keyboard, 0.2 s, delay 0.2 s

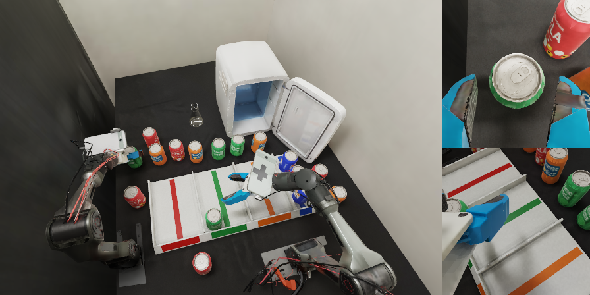R 37 776 334, -73 64 25, 35 2 94, 88. L -406 874 547, -11 78 61, 98 -1 18, 74. Camera 971, 1 83 56, 100 -2 0

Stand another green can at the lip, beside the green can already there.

R> d15 r6 w18 k1 e6 l1 L> f3 w2 x4
